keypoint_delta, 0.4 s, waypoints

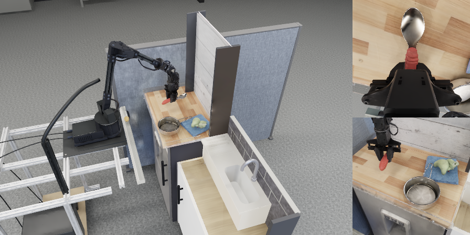R -30 828 1115, -2 100 -2, 57 0 -82, 22. Camera 878, 0 65 76, 100 1 0

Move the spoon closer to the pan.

R453505494511499479495499523
